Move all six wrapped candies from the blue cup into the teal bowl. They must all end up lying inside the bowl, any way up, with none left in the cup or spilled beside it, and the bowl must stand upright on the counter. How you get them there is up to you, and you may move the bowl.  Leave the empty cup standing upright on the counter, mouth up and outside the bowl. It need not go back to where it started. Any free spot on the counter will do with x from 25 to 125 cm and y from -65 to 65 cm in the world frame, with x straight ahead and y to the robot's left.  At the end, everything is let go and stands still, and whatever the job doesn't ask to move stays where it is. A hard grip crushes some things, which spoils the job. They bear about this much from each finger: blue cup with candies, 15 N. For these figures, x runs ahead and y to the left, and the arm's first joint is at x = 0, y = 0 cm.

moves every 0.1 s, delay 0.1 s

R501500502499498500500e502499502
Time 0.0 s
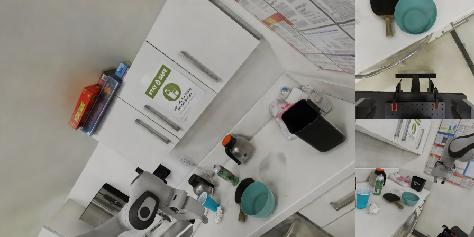C505 R412590396496600499573502432079e336502313

R503498508497493498500e508495508
R507497518493487497500e518490518
R510496530489481495500e528486530
R511497540487475495500e534485540
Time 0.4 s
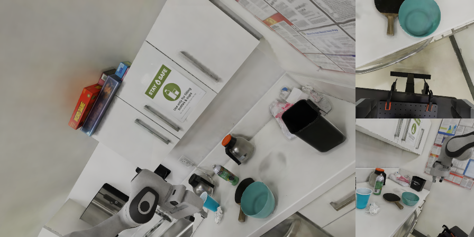C505 R413590400501600492583495444079e340500317

R510499550486471494500e536488547
R507502559484467494500e538492555
R502508570483464494500e538497563
R494513578483463494500e536505569
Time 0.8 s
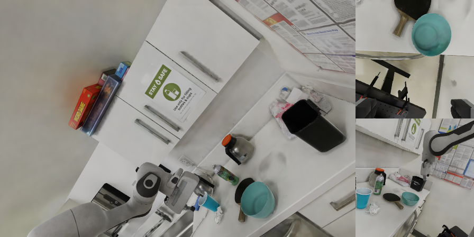C505 R416591422518595475597479490079e354496337

R487519582484463494500e530512571
R479524583485463494500e524520571
R471530582486464496500e519526570
R465533577487466496500e513532565
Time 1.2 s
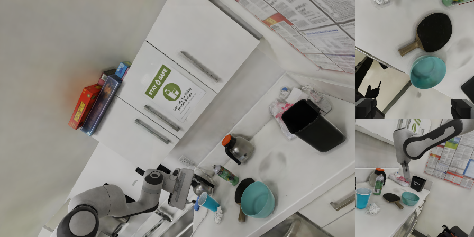C505 R408600456541587471584477549079e365502365

R461534569488469496500e507535559
R461534560490473496500e502536552
R463532549492478498500e499534543
R470527539494482498500e498530533
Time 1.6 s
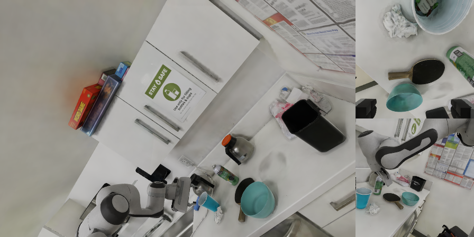C505 R391615483556580480552485584079e368515388

R478520527495487498500e497522523
R487511515497493499500e498513513
R496503506e500505505
R501499501
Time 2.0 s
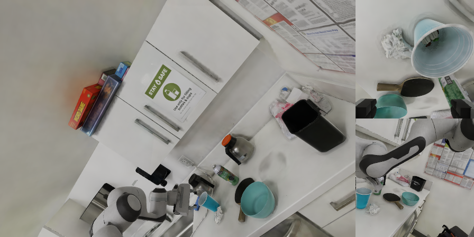C505 R382622493560578485538489592079e367524397

hold
hold
hold
hold
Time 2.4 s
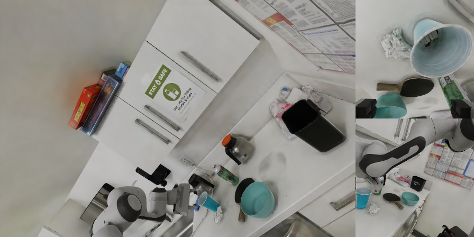C505 R382622493560578485538489592079e367524397

hold
R497511504500500500481
R493522508501500500481
R492529509501500500475
R496524506500500499491
R499516504500500499491
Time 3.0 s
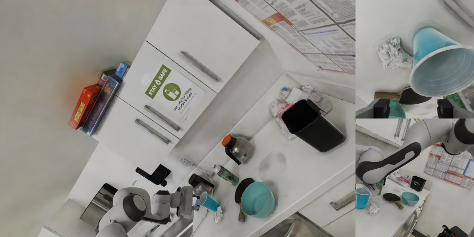C505 R380631495560578485538489592041e367528401

R499510504500500500509
R499510503500500500482
R500509502500500500482
R500510502501500500494
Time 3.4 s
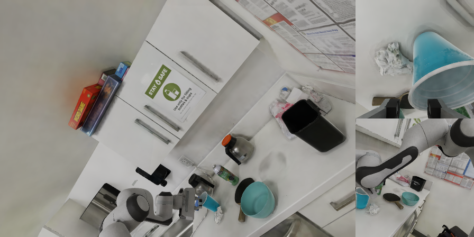C505 R379635496560578485538489592020e367532403

R499509502501500500510
R500508502
R500508501
R500508502
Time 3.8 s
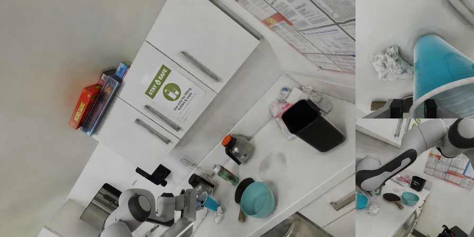C505 R379639496560578485538489592022e367533404

R500505502
R500502502500500500486
R500501501500500500486
hold
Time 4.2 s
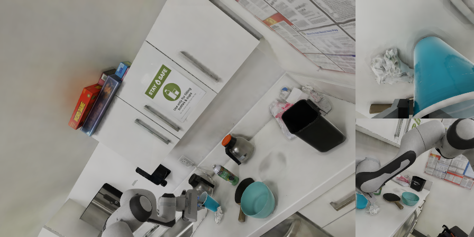C505 R379640496560578485538488592007e367534405

hold
hold
hold
hold
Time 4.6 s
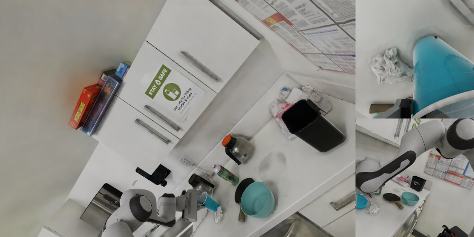C505 R379640496560578485538488592005e367534405

hold
hold
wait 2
R500489500
R500478500
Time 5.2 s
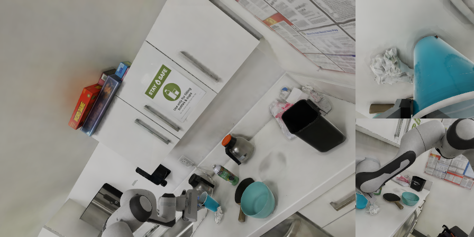C505 R379640496560578485538489592005e367534405

R501466498501500501500
R501462496501501502500
R505466491504503506500
R508468489506505509500
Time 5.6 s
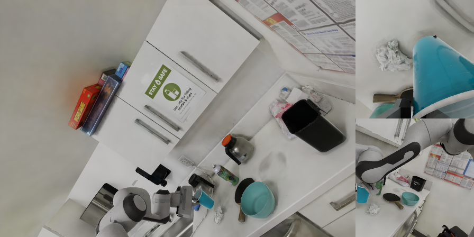C505 R379630496559580486538488592005e367529401

R514475482508505511500
R518481478508505511500
R520491474509504511500
R521494474509504512500
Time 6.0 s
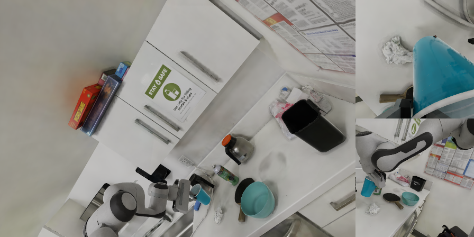C505 R386619490544590492549484586005e372517389

R521497473509505512500
R521498473508505511500
R520501474508505511500
R519502474508505512500
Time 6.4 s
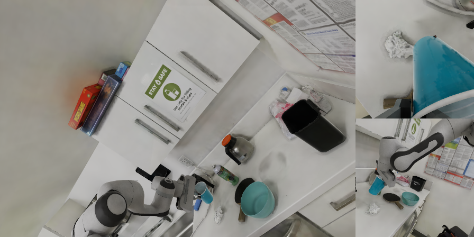C505 R395619480527596501558483580005e376509378

R520502474509504512500
R521502474509504511500
R520503474508505511500
R519504475508505512500
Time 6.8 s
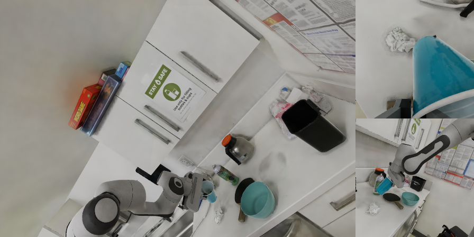C505 R405621470511599512567484572005e378506369

R520504476508504512500
R520504475509504512500
R519504476509504512500
R518504477509504511500
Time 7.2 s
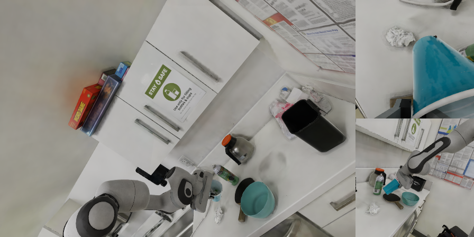C505 R414623460495597524575488565005e382505364

R509502486505502506500
R507503489504501506500
R506503490504502507500
R513503485505502507500
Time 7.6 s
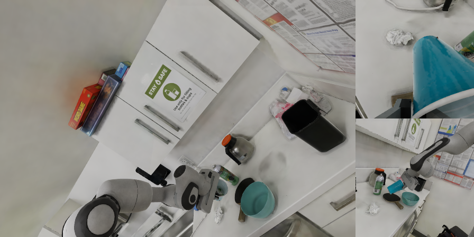C505 R420625455486594532579491560005e386505360

R509502489503501504500
R502501495502501503500
R501501495502501503500
R504502493502501503500
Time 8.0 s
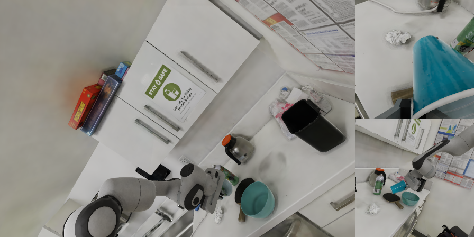C505 R424626451482591537581493558005e389505357

R504501493502500503500
R502500495502500502500
R502500495502500502500
R503502494501500503500
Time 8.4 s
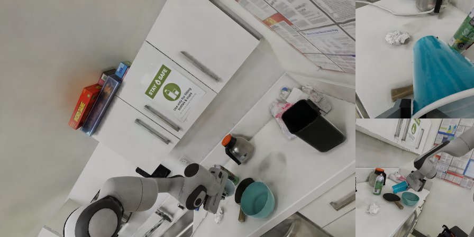C505 R426626449479589540583494556005e391505355

R500501497
hold
R497498501
R497499499
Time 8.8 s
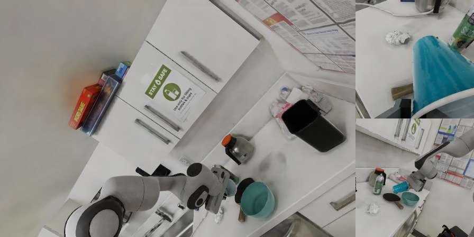C505 R427627447477588541583496556005e393506354

R498499499
R498499499
hold
hold
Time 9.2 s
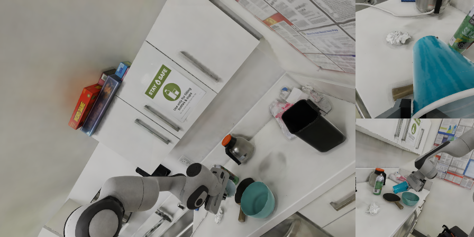C505 R427627447477588541583496556005e392506354

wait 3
R503503497505500503500
R505506494509500507500
R510510490513500511500
R511511489515500512500
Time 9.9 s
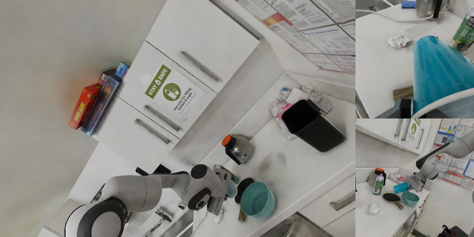C505 R428628445471583548583497555005e397508350

R510509491517500512500
R508509491516500512500
R508508493516500513500
R508506494515500513500
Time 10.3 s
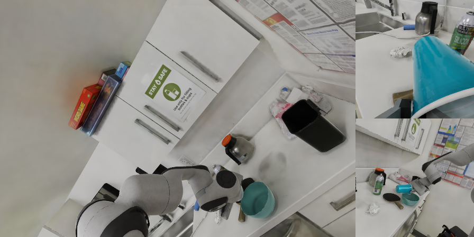C505 R432632440458564564584500555005e412517338

R508505494516500512500
R507504493515500512500
R506503494515500512500
R507503494515500512500
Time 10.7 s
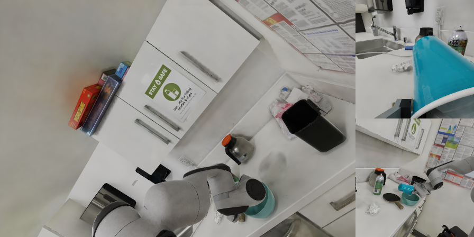C505 R434633437449539576584503555005e422529326

R507502494515500512500
R507502493515499513500
R508500492515499513500
R509500492515499512500
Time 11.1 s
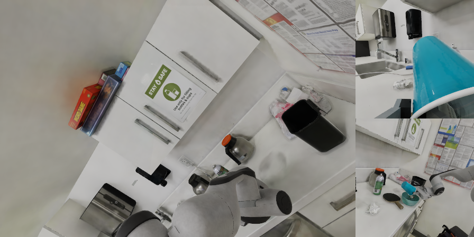C505 R437633434444511582583507556005e428543317

R507499492513500510500
R505499494510500508500
R504498495508500507500
R503499498506499505500
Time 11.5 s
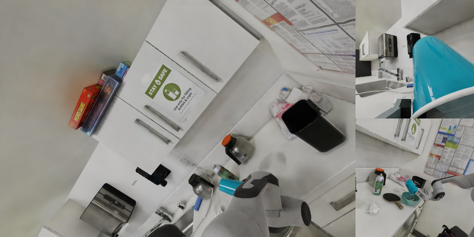C505 R440631431444488582582508557005e431554311

R503498497507499506500
R503495496508499507500
R502498497505500505500
R501503499
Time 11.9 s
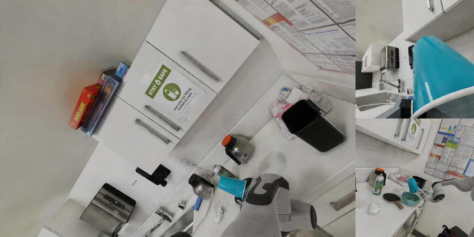C505 R441629430446475580581509558005e432560309

R498503501
R498502501
R498503500
R498503500
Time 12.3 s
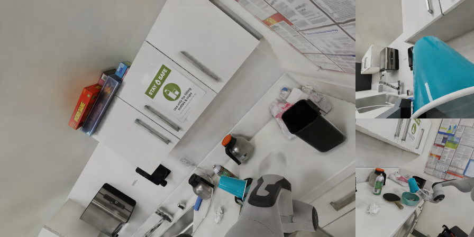C505 R441629430446474580581509558005e432561308

R499502500
hold
hold
R496499504496500496500
R493497506492500493500
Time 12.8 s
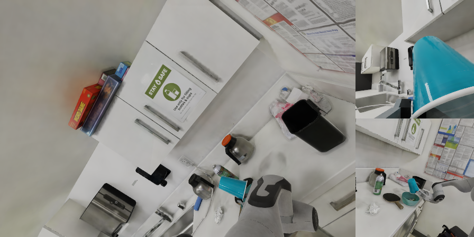C505 R441630430446476580581509558005e432559309

R487492510488499489500
R486491510486500488500
R486493511485501488500
R485494510485501488500
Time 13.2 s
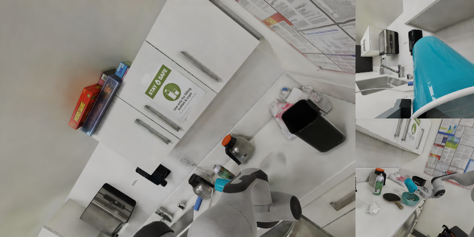C505 R437628434443499582582506557005e429546313

R485494510486500488500
R486495510485500488500
R486495510485500488500
R486496509485501488500
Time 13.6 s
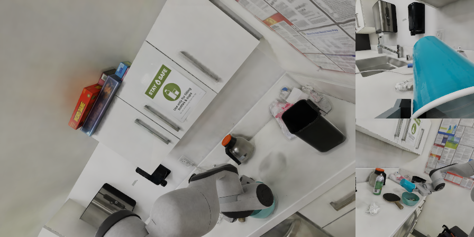C505 R431626438445527579583503556005e422531321

R485496509486501488500
R486497509486500488500
R487497509485500488500
R487496509485500488500
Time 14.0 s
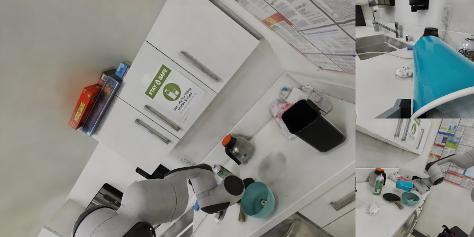C505 R425624442452552571583500556005e412517331

R486497509485500488500
R486498508485500488500
R487499508485501487500
R487499507485501487500
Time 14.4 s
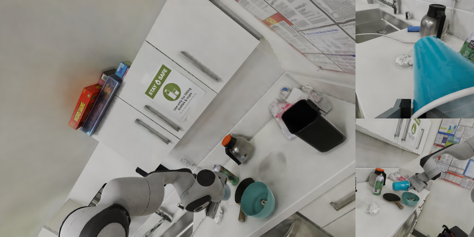C505 R421623446462571559582497557005e400508342

R488500507485500488500
R489500507485500488500
R490501507485500488500
R489501507485500487500
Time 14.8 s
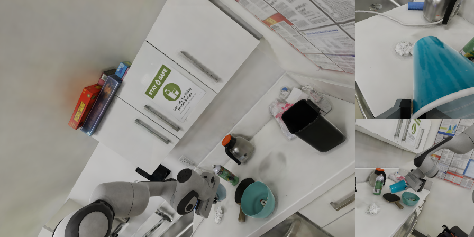C505 R415622450476588542582494558005e385502353

R489501507484501487500
R490501508485501487500
R490501508485501487500
R491501508485501487500
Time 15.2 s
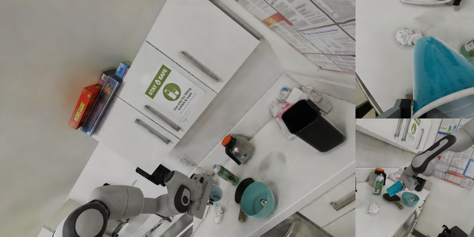C505 R409622453494597522580492559005e378501359

R490502508484500487500
R490503509485500487500
R491505509485501487500
R491507508485501487500
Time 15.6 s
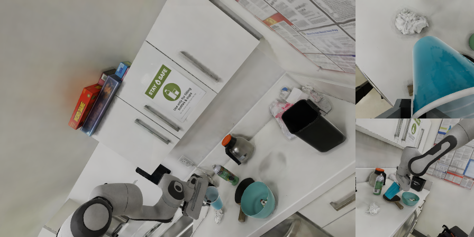C505 R404623457515599498578490562005e377503365

R491509508485500487500
R492510508486500487500
R494513506486501487500
R495515505485501488500
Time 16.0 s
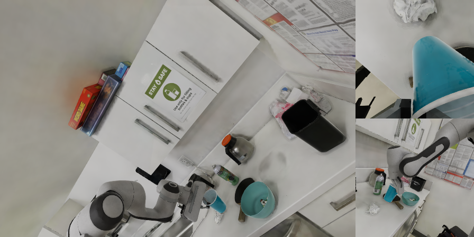C505 R400626459531593480576489564005e378508373

R498518504486500488500
R500518503488500490500
R500513502493500493500
R501509501497501497500
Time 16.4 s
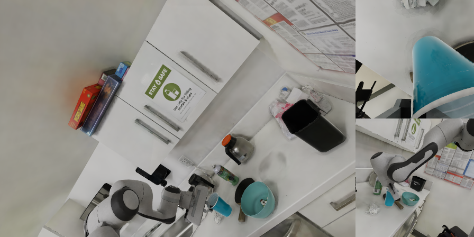C505 R398633460545581462574489566005e380516386

R501508500
R501510499
R500510501
R500508501
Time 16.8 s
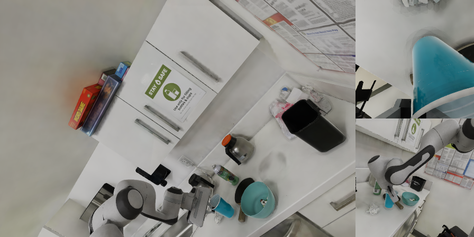C505 R399637460547579460574489566005e380519389

R500508501
R500509500
R500507500
R500503500
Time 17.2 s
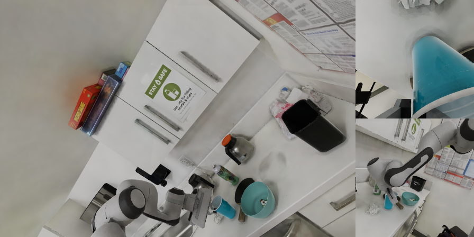C505 R398639461547579460574489566005e381521390

hold
hold
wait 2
R500501500500500500519
R500500500500500500519
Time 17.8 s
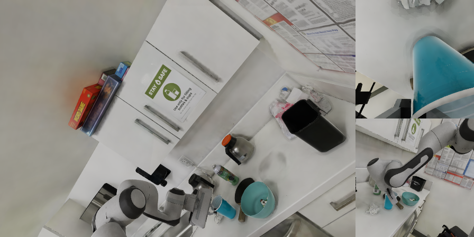C505 R398640461547578460574489566009e381521390

R501488500500500500526
R501476500500500500515
R503460498499500500529
R505454495499500500520
